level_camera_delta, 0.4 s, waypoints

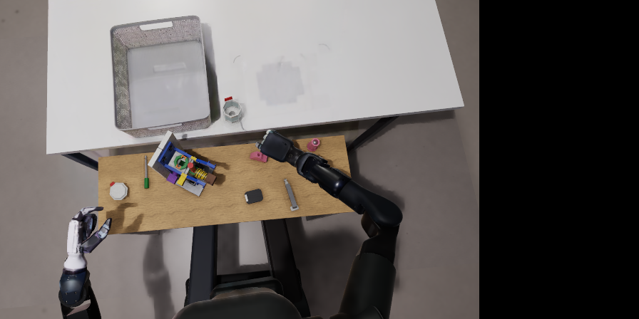R 80 1122 300, -34 94 5, -88 -33 34, 22, tips -55 90 160, -59 134 171, -48 91 112, -66 101 104, -85 106 97. L -345 878 58, 83 -8 54, -53 -35 77, 26, tips -5 95 162, -6 147 169, 13 109 112, 26 107 111, 47 108 113. Camera 1061, -1 97 22, 100 1 0

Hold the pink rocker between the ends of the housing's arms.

R499500500500500500478t501505498i501493498m500500500 L500500500500500500506i500500500m500500500
